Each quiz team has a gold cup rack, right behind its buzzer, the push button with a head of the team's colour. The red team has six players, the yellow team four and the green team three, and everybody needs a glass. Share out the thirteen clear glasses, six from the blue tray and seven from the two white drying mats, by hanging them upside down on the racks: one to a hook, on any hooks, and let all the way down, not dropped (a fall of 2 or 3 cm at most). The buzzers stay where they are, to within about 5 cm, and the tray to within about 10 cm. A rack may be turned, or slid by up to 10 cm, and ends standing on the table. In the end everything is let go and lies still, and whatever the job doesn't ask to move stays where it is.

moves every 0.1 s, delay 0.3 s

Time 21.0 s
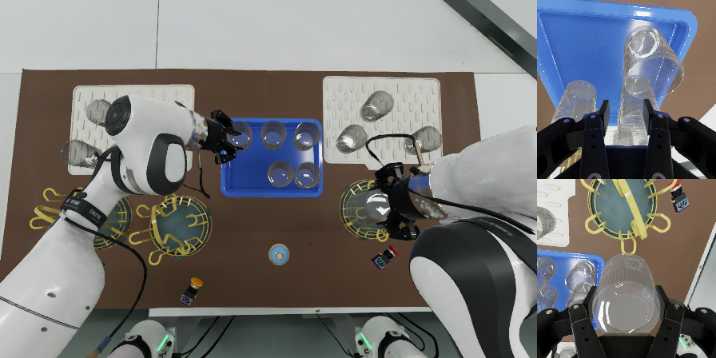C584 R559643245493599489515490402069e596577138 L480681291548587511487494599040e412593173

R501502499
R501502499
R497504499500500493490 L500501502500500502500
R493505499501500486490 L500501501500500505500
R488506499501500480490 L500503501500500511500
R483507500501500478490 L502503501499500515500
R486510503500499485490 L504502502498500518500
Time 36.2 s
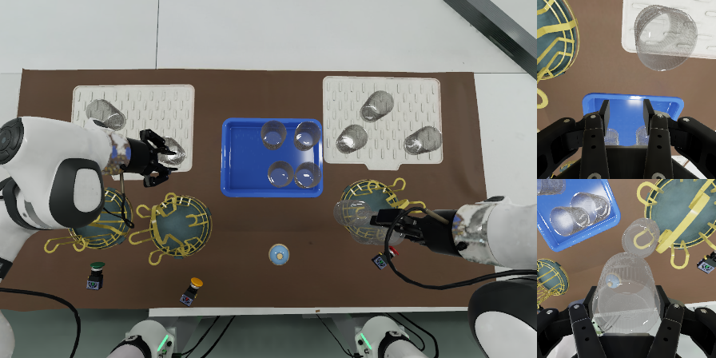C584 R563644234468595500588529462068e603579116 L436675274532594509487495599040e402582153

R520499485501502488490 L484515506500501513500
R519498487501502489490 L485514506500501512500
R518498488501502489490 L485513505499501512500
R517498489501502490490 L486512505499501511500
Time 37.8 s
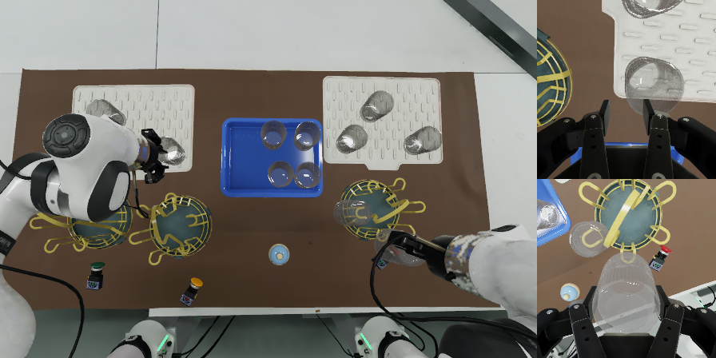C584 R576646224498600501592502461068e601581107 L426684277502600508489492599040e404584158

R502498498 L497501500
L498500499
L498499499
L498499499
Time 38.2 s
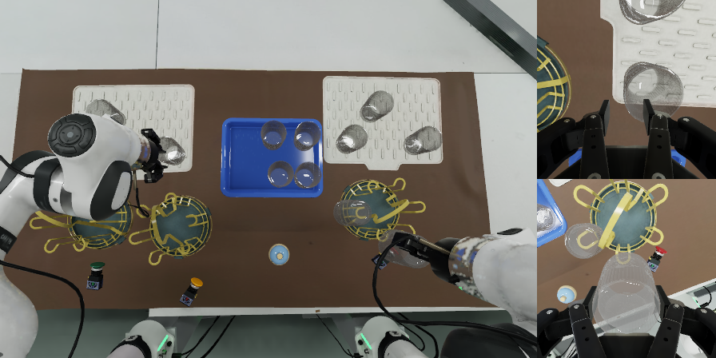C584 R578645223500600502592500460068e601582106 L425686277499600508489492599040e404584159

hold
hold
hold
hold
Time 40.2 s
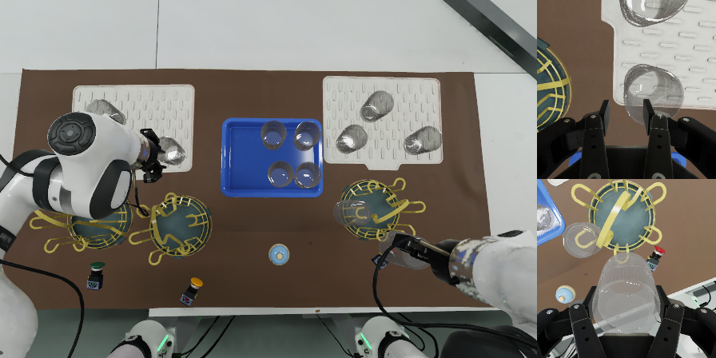C584 R578646223501600501592500460068e601582105 L424686277499600507489493599040e404585159

R497534502 L501529504
R496533502 L501522504
R495532502 L500514504
R495533503 L500508503
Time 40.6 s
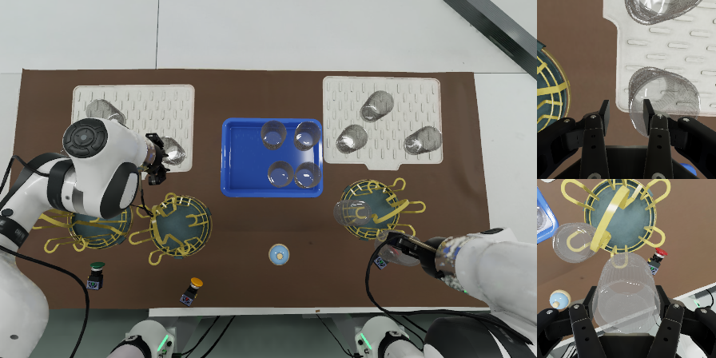C584 R578655223501600501592499460068e600582105 L424694276499600505489495599040e404586161

R494535502 L500505503
R494541500 L500504503
R493543499 L500504503
R493543499 L500504503
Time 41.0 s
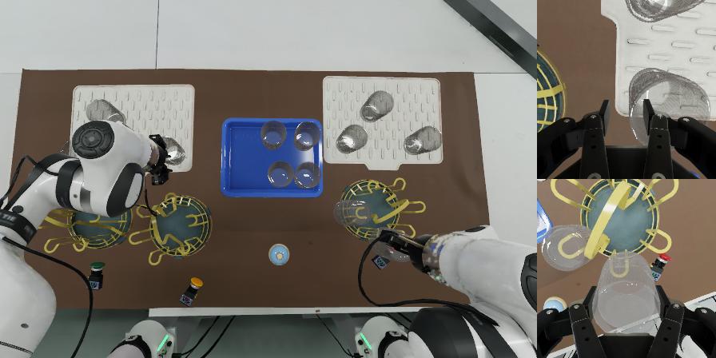C584 R579663223502600502592499460068e600582106 L424697276499600505489495599040e405586163

R492539499 L500504501502500500460
R492535498500501503490 L499503500501500500460
R491527498501501503490 L499502500500500500461
R491521499501502503490 L499500500500500500477
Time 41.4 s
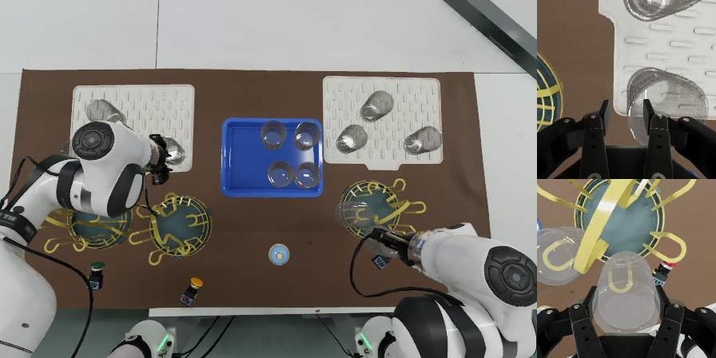C584 R579674224503600502592498461068e600581108 L424698277499600506489494599040e405586163

R490513498500502503514 L500500500500500500493
R490509498500502504512 L500500500500500500493
R490506498500501504512 L500500500500500500493
R491505498500501504509
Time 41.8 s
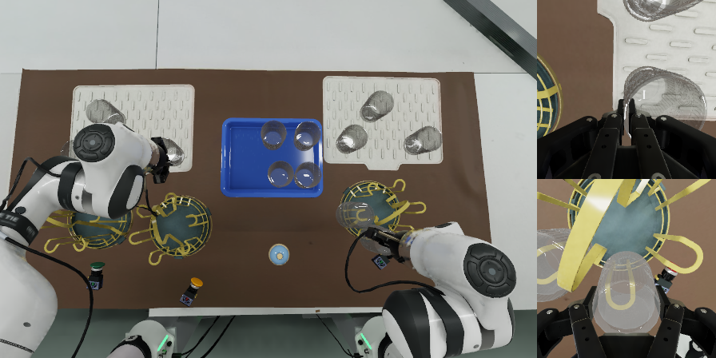C584 R579681224503600503592498461068e599580110 L424698277499600507489493599007e405586163

R491505498500501504500
R491505498500501504500
R492505499500501503500
R494504499
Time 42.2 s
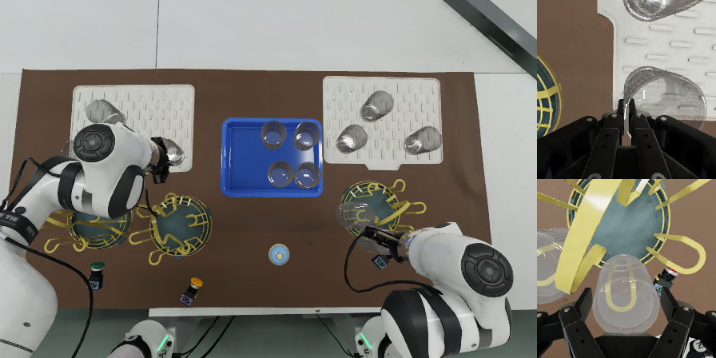C584 R579682224503600502592498461080e599580110 L424698277499600507489493599007e405586163

R496503499
R497502500
hold
L500498500
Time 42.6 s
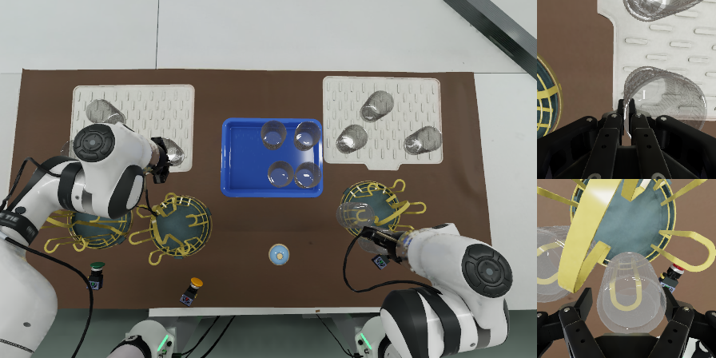C584 R577683223500600503592501460080e600580110 L424698277499600507489493599007e405586163

L500496500
R500497501 L500491500
R500495501 L500486500
R500488501 L503475500500500497493
R500480501 L505465499500500495493
R500468500 L512452497500500488493
R500459499 L520443494499500482493
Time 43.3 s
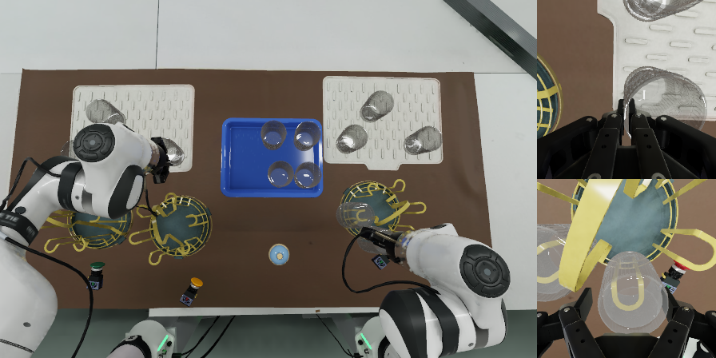C584 R577683223500600503592501460080e600580110 L424698277499600507489493599007e405586163

R501451497 L527439492499502477493
R502446496 L532437490500503474493
R499446496501499502500 L536441490500503473493
R496447497501499505500 L538444490500503473493
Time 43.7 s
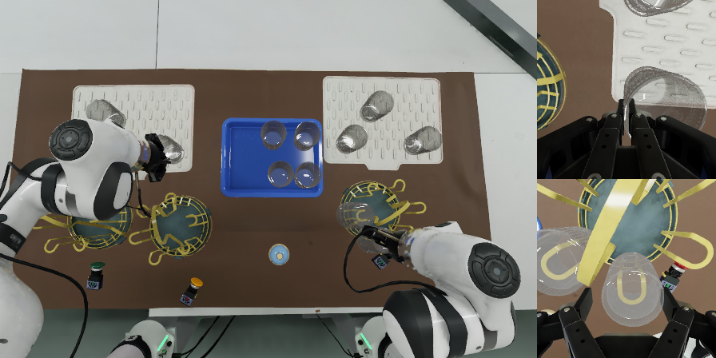C584 R576678225499600503592502460080e600580110 L426689277508599509486493599007e404584159

R484452501502497511507 L539450490500503473493
R474456505503494517507 L540453491501503473493
R467464508504492519507 L538459492501504474493
R464469510504492520500 L536462492502504475493
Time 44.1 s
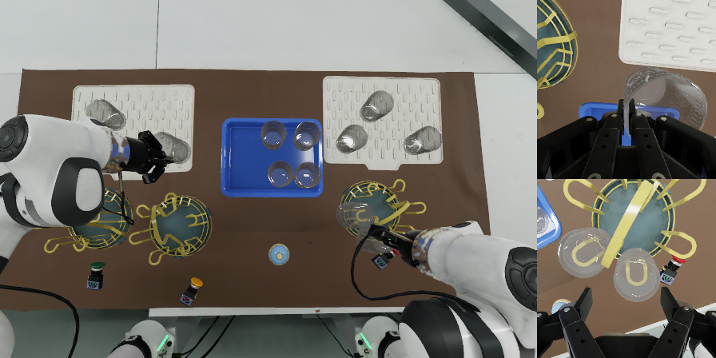C584 R574665226496600504591506460080e601581108 L434675275531594510484495599007e402582153

R469476510504493516500 L530468493502503479493
R467481514504493516500 L529468492502503479493
R463485518505492517500 L529468490502503478493
R467488518504493515500 L527469490502503479493
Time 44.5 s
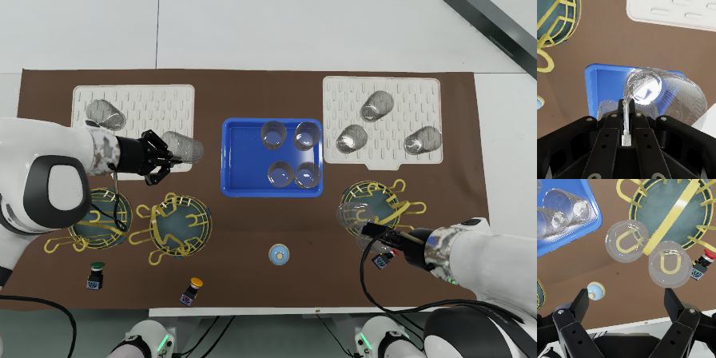C584 R563656228475597507590525464087e604581108 L443667274551585510484498599007e401581150

R465489520504493516500 L526468489502503479493
R462488521504492517500 L527466489503502478493
R466488520504492516500 L525467489503502479493
R464487521505492516500 L526466489503502478493
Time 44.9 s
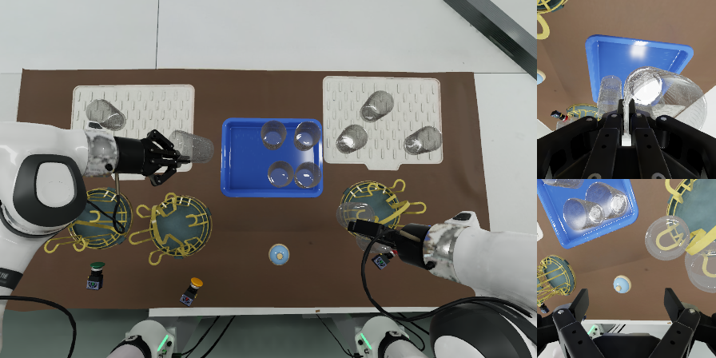C584 R552652232459591509585542469087e606580110 L450662273565576510484500599007e401581150

R462486522505492517500 L527464488503502477493
R465487520505493515500 L524465489504502479493
R463487521505493516500 L524464490504502479493
R461486523506493517500 L525462490504502477493
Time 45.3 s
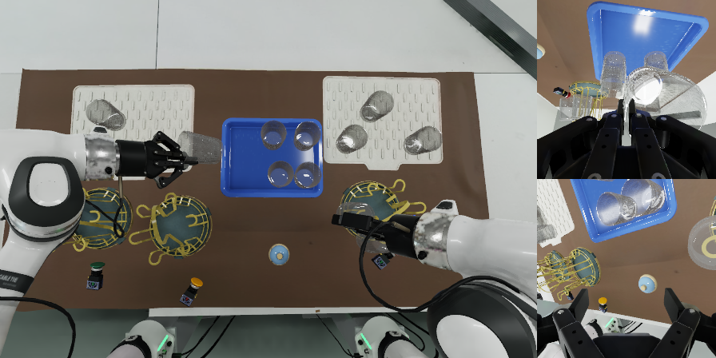C584 R540650236442581509578558475087e608579116 L456658272576564511484503599007e401581150

R465486521506493516500 L523463491504502479493
R463486523507493516500 L523462491505501478493
R460485524507492517500 L525461491505501477493
R464486522507493516500 L523463492505501478493
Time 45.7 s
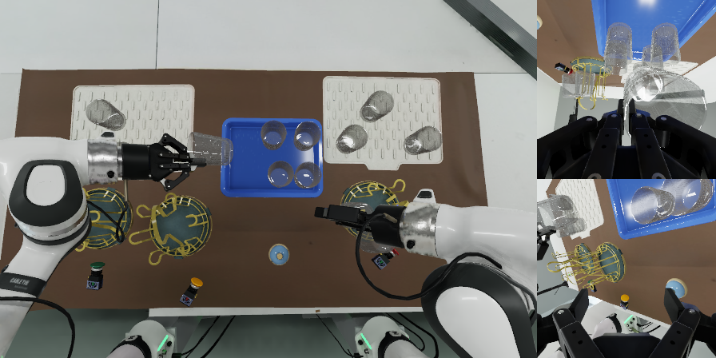C584 R529648240429569509567572480087e608578123 L463654270586550511485505599007e401581150

R462486523507493516500 L523463492505501478493
R460485525507493518500 L524462492505500477493
R463485522507493516500 L523464494505500478493
R461484522507492517500 L522466494505500479493
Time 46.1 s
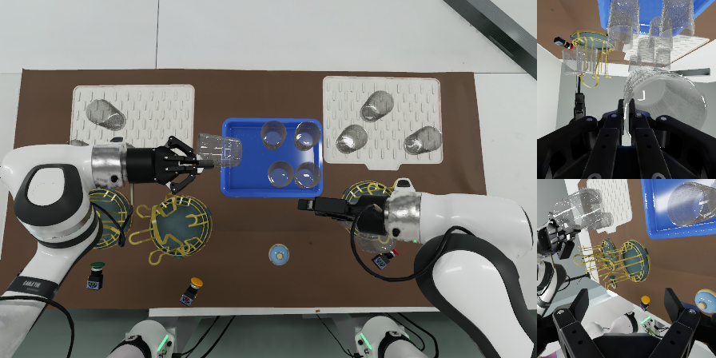C584 R518645244417555507554583486087e606577131 L468649268593535511486506599007e401581150

R458482522508491518500 L520467496505500479493
R462482521507492517500 L517469498505500481493
R461482522508492519500 L515472500505500483493
R459481523508492521500 L513474501504500485493
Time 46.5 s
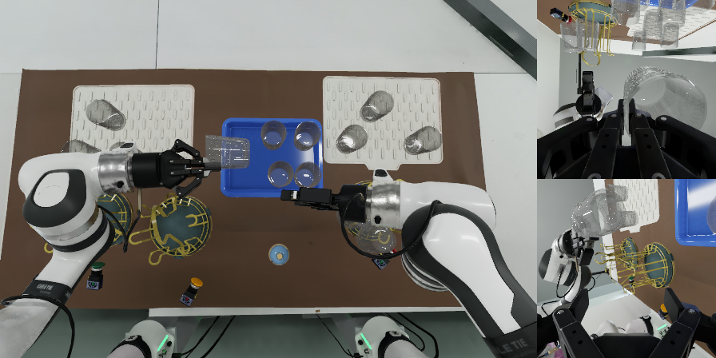C584 R506644249409541506540591490087e602577140 L473644266597520512487508599007e401581150

R466482519508492518500 L511476502504500487493
R468483521508492518500 L508477503505500489493
R468482522509492519500 L507478503505500491493
R473481524508493518500 L506478503505500492493
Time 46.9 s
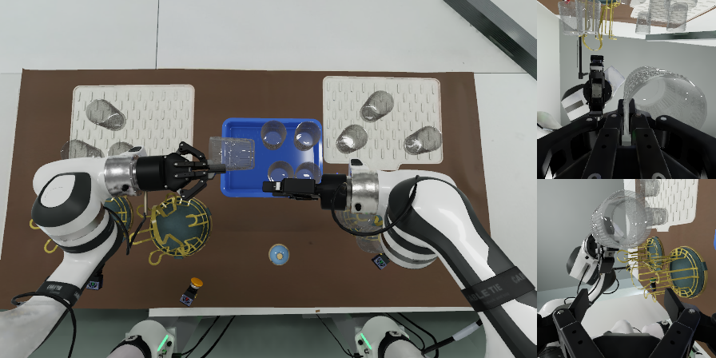C584 R495641254403523503523597495087e597579150 L476641265599510512488509599007e401581150

R478484526508494515500 L506478504505499492493
R487486529506496510500 L506478504505499492493
R494486530506497507500 L505482503504499493493
R498485529505497505500 L503488503503500496493
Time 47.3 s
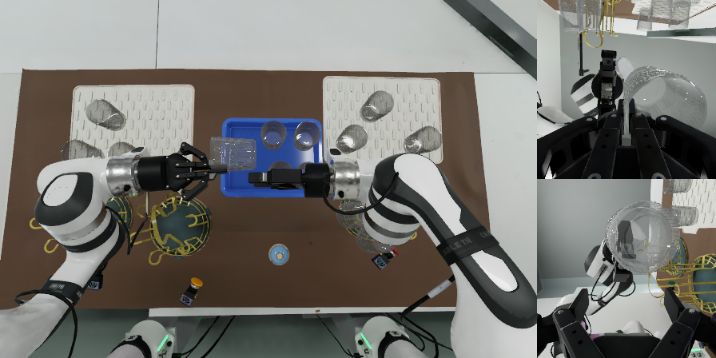C584 R486640258400507498507600499087e592582160 L477641265599507511488509599007e401581151

R500484527505497504500 L501493502
R501485523504497504500 L500496502
R502486518504497503500 L499497503
R502487514503497503500 L499498502
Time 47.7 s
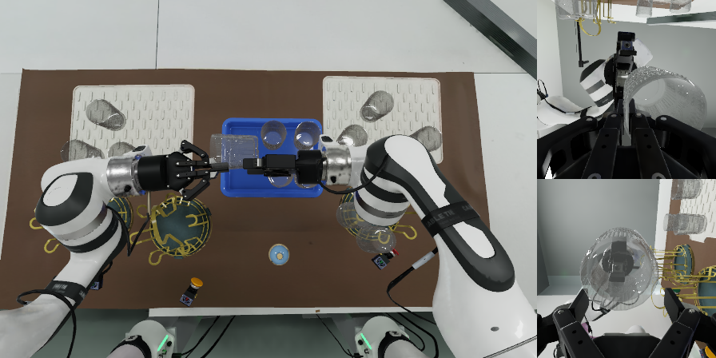C584 R483640265400503498503600501087e588585167 L478637265599501512488506599007e401581151

R503487513503497503500 L499499502
R503487513502497503500
R504488512502497503500
R504488512502497503500
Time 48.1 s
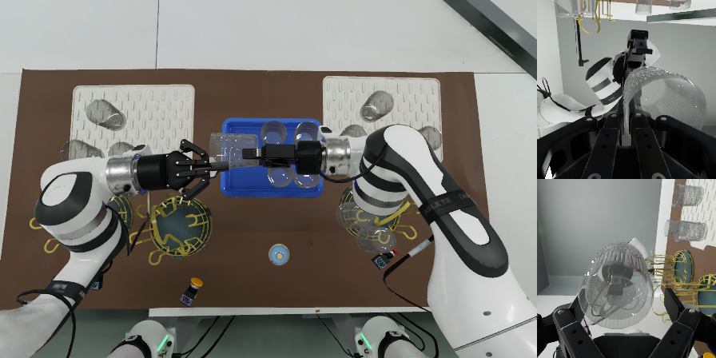C584 R483640270400502498502600503087e587587170 L478636266599500512488505599007e401581151

R504488511502497502500
R504488509501497502500
R504488507501497502500
R503489505502497502500
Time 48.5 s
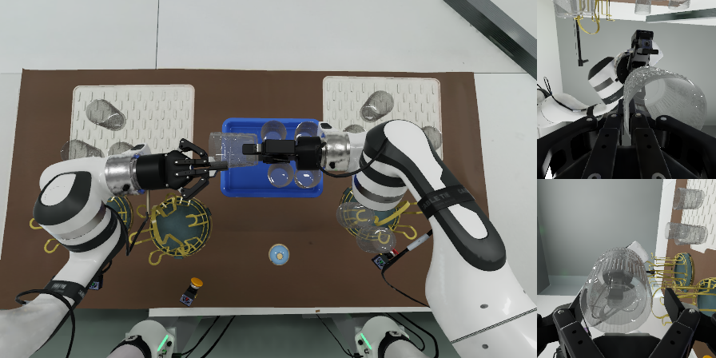C584 R483639272400502498502600503087e586588172 L478636266599500512488505599007e401581151

R503489504502497502500
R503489503502497502500
R504488503502497502500
R503490503502497502500
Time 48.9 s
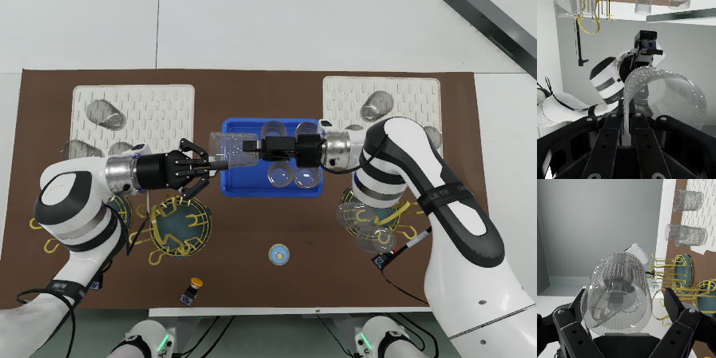C584 R483639274400502498502600503087e586589173 L478636266599500512488505599007e401582151

R503494501
hold
R499502498
R498502497
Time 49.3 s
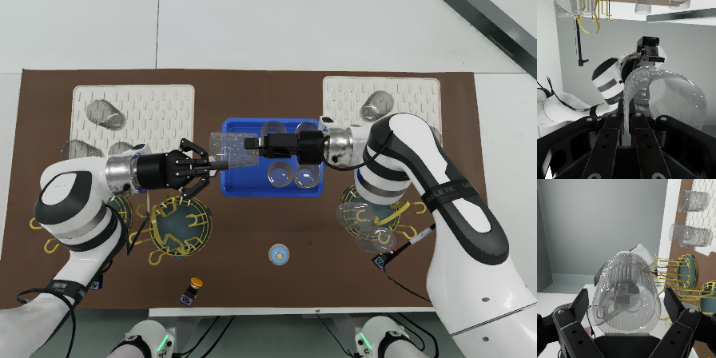C584 R484636275400499497499600504087e586589174 L478636266599500512488505599007e401582151

R498501497
R499500498
hold
hold
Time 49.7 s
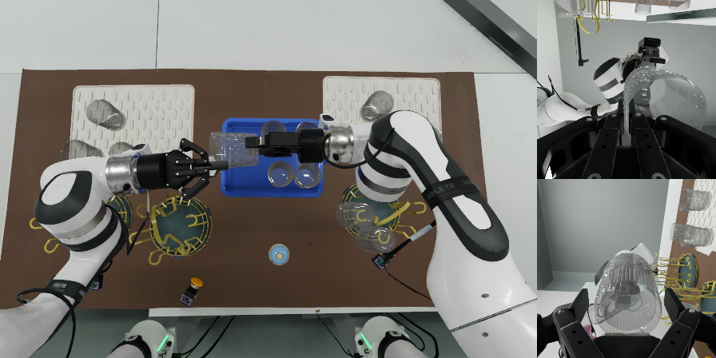C584 R484636275400499495499600505087e586590174 L478636266599500512488505599007e401582151

hold
R501499500500501500460
R500499500500500500460
R500500500500500499460
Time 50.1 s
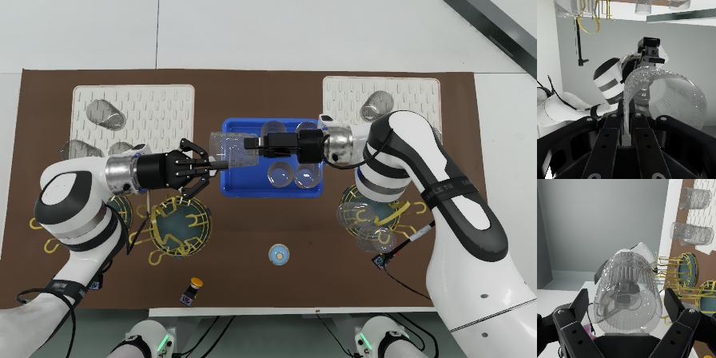C584 R484637274400499495499600505087e586590174 L478636266599500512488505599007e401582151

R500500500500500499460
R500499499499500500460
R500499499499500500460
R500499499500500500460 L500502499500500500533
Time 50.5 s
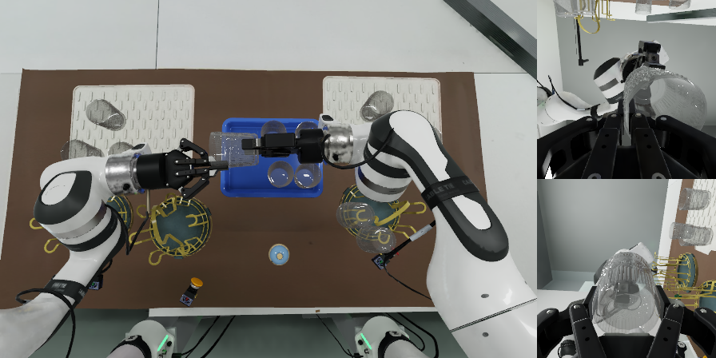C584 R484637275400500495499600505068e586590174 L478635266599500512488505599007e401582151

L500502499500500500533
R502499499 L496502499500500500533
R504498500 L493502499500500500521
R508498501 L486502499500500501509
